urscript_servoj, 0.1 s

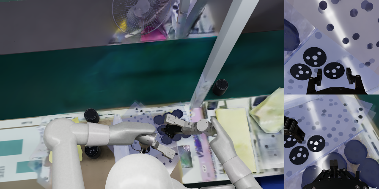R joints 1 41 -22 -96 6 17 55, 368 -124 25, 22 71 -67, 96 -29 0, 0. L joints -77 8 114 -96 -24 55 -44, 284 -19 14, 0 0 -100, -88 47 0, 54. Camera 33 -3 1293, 40 -2 -92, -9 -100 -2
servoj([0.0203, 0.7163, -0.3864, -1.6799, 0.1015, 0.3054, 0.9534]) # right
rq_move(255) # right
servoj([-1.3505, 0.1461, 1.9906, -1.6766, -0.4178, 0.9640, -0.7644]) # left
rq_move(61) # left

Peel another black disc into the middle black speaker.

servoj([0.0197, 0.7156, -0.3890, -1.6778, 0.0997, 0.3073, 0.9528]) # right
rq_move(68) # left
